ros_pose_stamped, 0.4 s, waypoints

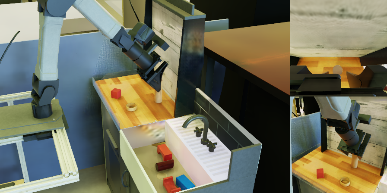R 413 61 163, 68 -1 -73, 0 -100 1, 62. Camera -40 -1031 761, 31 82 -48, 93 -36 0
pose: {position: {x: 0.4126, y: 0.0612, z: 0.1626}, orientation: {x: 0.931, y: 0.001, z: 0.365, w: 0.004}}
gripper: {position: 0.0620}

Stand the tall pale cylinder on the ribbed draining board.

pose: {position: {x: 0.4233, y: 0.0608, z: 0.1572}, orientation: {x: 0.928, y: -0.001, z: 0.373, w: 0.002}}
gripper: {position: 0.0614}
